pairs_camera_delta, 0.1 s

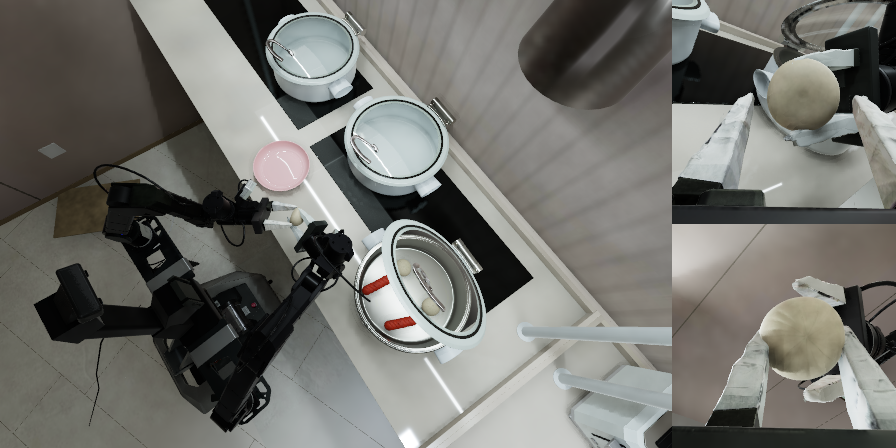R -108 -20 868, -55 -73 41, -52 68 51, 43. L -125 -23 869, 99 1 -12, -10 64 -76, 67. Camera 1009, 0 -31 -95

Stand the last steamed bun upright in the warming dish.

R: position x=+25 y=+24 z=-12 rotation rx=-0.2 ry=+7.0 rz=-0.3 grip=-11 | L: position x=-23 y=-1 z=-1 rotation rx=+0.0 ry=-0.2 rz=+0.1 grip=-1
